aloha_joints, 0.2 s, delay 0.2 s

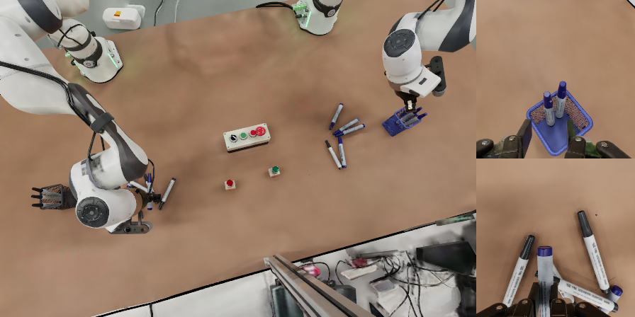R joints 6 42 5 -84 1 115 24, 646 -382 71, -21 3 -98, -21 -98 2, 15. L joints -31 10 29 -131 56 141 -115, 566 624 163, 25 57 -78, 93 -36 3, 40. Camera 827 -93 951, -26 7 -96, 24 97 0
[-0.537, 0.166, 0.509, -2.295, 0.984, 2.467, -2.015, 0.46, 0.111, 0.742, 0.093, -1.472, 0.019, 2.004, 0.412, 0.17]

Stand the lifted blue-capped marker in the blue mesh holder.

[-0.550, 0.085, 0.449, -2.301, 0.751, 2.394, -1.832, 0.46, 0.190, 0.636, 0.086, -1.617, 0.059, 2.087, 0.669, 0.00]
